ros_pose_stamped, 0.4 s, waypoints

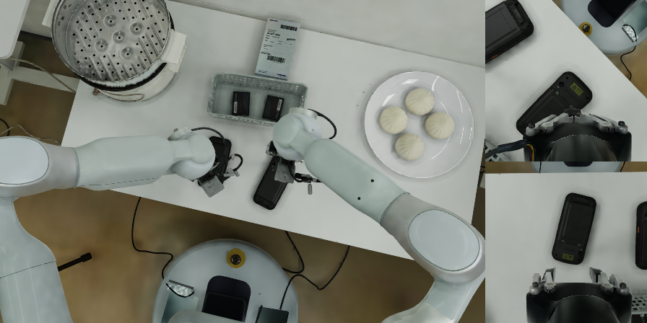R 499 -72 85, 0 -1 -100, 5 100 -1, 59. L 419 133 39, 0 0 -100, -71 70 0, 0. Camera 317 -4 1233, 12 3 -99, 22 -98 -1
right_pose: {position: {x: 0.4991, y: -0.0722, z: 0.0850}, orientation: {x: -0.024, y: -1.000, z: 0.003, w: 0.002}}
right_gripper: {position: 0.0588}
left_pose: {position: {x: 0.4193, y: 0.1325, z: 0.0389}, orientation: {x: 0.385, y: -0.923, z: 0.002, w: 0.001}}
left_gripper: {position: 0.0000}

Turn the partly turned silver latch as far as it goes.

right_pose: {position: {x: 0.4990, y: -0.0723, z: 0.0847}, orientation: {x: -0.023, y: -1.000, z: 0.003, w: 0.002}}
right_gripper: {position: 0.0598}
left_pose: {position: {x: 0.4172, y: 0.1333, z: 0.0307}, orientation: {x: 0.386, y: -0.923, z: 0.001, w: 0.001}}
